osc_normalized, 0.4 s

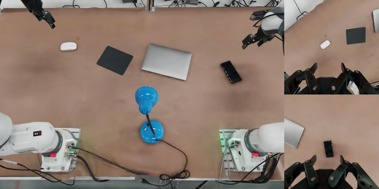R 492 -543 227, -3 2 -100, 20 -98 -3, 84. L 583 545 319, -6 3 -100, -53 -85 0, 85. Camera -48 40 1036, 32 1 -95, 0 -100 -2

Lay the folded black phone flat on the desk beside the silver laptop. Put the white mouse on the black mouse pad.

[-0.086, 0.024, -0.277, -0.007, -0.006, 0.079, -0.99, 0.070, 0.021, -0.163, -0.010, -0.008, -0.211, -1.00]
